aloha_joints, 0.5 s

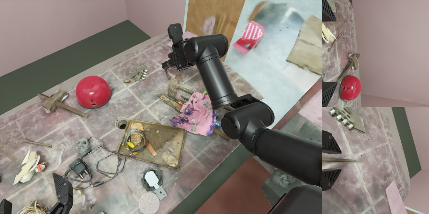R joints -54 -9 -17 -62 -5 72 -10, 699 -412 65, 57 -17 -80, -36 -93 -5, 30. L joints 6 8 14 -156 13 70 -11, 481 235 235, 95 -15 -27, -15 -99 1, 108. Camera 181 73 752, 43 -36 -83, -64 -77 0
[0.112, 0.132, 0.245, -2.723, 0.225, 1.214, -0.185, 1.00, -0.937, -0.163, -0.297, -1.079, -0.085, 1.262, -0.167, 0.28]

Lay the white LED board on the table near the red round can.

[0.112, 0.132, 0.245, -2.723, 0.225, 1.214, -0.185, 1.00, -0.916, -0.170, -0.284, -1.132, -0.150, 1.290, -0.212, 0.28]
